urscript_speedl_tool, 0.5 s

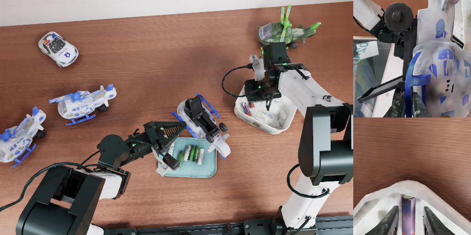R 244 870 376, -12 97 21, 98 9 17, 22. L 11 719 221, 91 -3 42, 3 100 2, 6. Camera 900, 0 95 32, 100 0 0

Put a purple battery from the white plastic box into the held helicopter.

speedl(in_tool([0.000, 0.001, 0.001, 0.00, 0.00, 0.00]), a=5) # right
rq_move(210) # right
speedl(in_tool([0.000, 0.000, 0.000, 0.00, 0.00, 0.00]), a=5) # left
rq_move(255) # left
